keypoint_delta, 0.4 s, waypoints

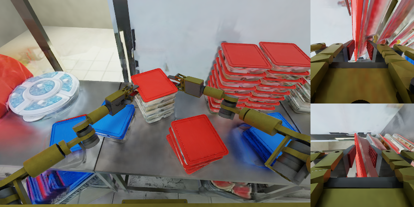R 93 576 684, -75 21 62, 17 98 -13, 30. L -108 578 601, 54 21 81, -11 98 -18, 30. Base. Head 0 49. Camera 810, 0 76 65, 100 0 0

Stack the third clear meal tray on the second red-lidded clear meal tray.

R501501500502510499500493501 L501500501500493503499508500 B500500500 E500500
